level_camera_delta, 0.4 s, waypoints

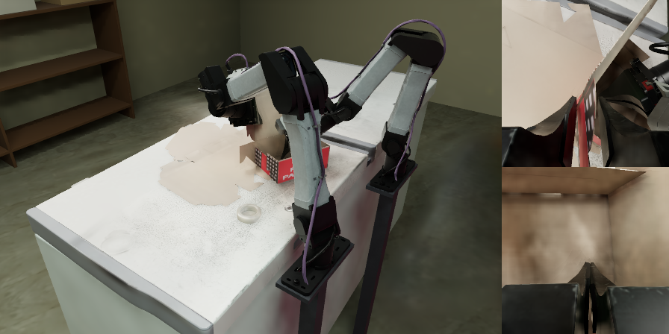R 101 627 1096, -78 62 -5, -37 -39 85, 0. L 12 500 1096, 49 37 79, 86 -31 -39, 23. Camera 651, 0 52 86, 100 0 0

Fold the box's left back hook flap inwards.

R505506498499500497500 L462481460499500497499
